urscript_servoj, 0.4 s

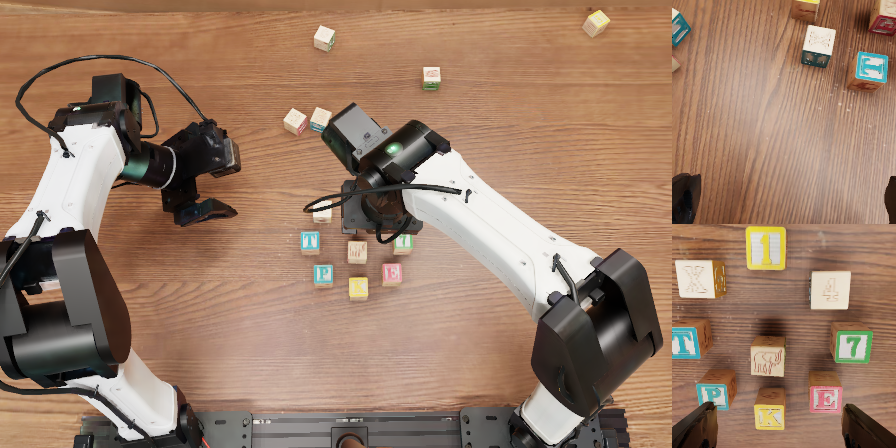R joints 38 105 86 -66 0 40, 291 -27 129, 10 6 -99, -2 -100 -6, 58. L joints 8 106 76 -59 39 86, 352 190 122, 11 -63 -77, -98 -18 1, 84. Camera 16 33 895, 33 -1 -94, -1 -100 1
servoj([0.6557, 1.8301, 1.4956, -1.1552, 0.0057, 0.6949]) # right
rq_move(97) # right
servoj([0.1370, 1.8489, 1.3328, -1.0258, 0.6803, 1.5018]) # left
rq_move(29) # left

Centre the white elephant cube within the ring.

servoj([0.7064, 1.9533, 1.5612, -1.1671, -0.0164, 0.7676]) # right
rq_move(98) # right
rq_move(26) # left
